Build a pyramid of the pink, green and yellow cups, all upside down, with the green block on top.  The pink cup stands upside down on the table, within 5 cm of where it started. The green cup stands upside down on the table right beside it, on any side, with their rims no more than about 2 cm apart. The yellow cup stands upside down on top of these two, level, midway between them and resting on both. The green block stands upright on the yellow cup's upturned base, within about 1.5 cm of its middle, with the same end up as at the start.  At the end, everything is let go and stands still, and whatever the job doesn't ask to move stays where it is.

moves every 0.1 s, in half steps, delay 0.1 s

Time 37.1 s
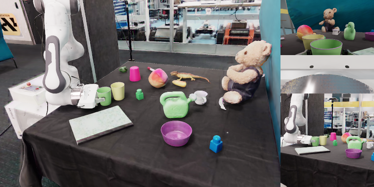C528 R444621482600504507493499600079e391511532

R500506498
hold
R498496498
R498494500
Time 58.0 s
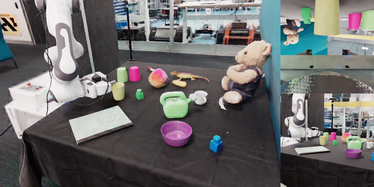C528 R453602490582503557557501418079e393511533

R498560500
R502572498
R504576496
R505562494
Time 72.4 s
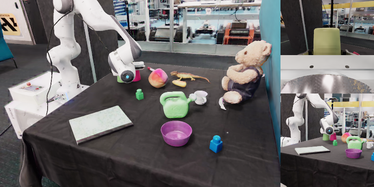C528 R471606558493511599400500493071e407512546

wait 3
R498500502500500500509
R500504502
R498506500
R498510500
R498512498
R498514498
R498514498
R498514498
R500512498
R500512498
R500512498
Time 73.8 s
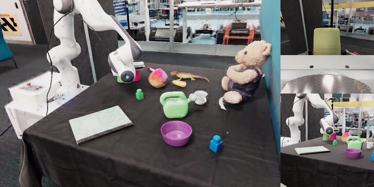C528 R471606558493510599400500493071e408512546

R500510498
R500510498
R500508498
R500508498
R500506500
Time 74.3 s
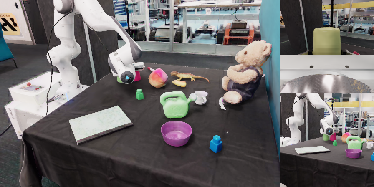C528 R470607557493510599400500493071e408512546

R502504500
hold
hold
R502500500498500500514
R502498500498500500508
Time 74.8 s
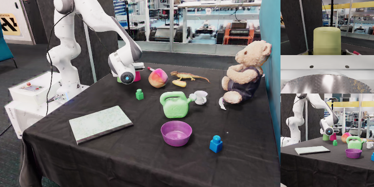C528 R470608557493510599400500493074e408513546

R502496500498500500505
R502492500
R503488492
R503484484
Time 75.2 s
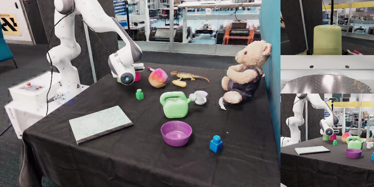C528 R470608557493510599400500493079e409513546

R504478472
R505474460
R504474450498502502500
R503474444498500502500
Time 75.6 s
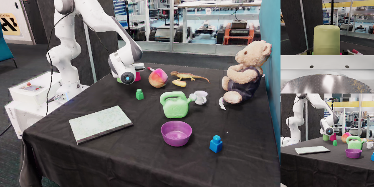C528 R471608553493513599400501493079e409513545

R503478442488494503500
R507482444480490502500
R512484433470486499500
R517486419462484499500
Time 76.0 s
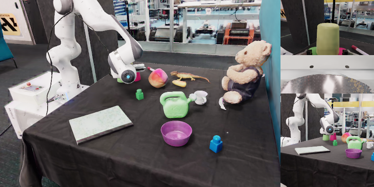C528 R471608545489522597401502488079e409513544

R518486431468488499500
R521488426464490499500
R523494420458488496500
R526498410452486494495
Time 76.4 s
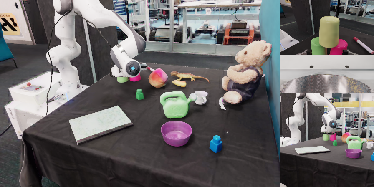C528 R473608534482540590402502479079e409513544

R528498406451484492495
R530500404451484490495
R532502406451482488500
R534506407451482486500
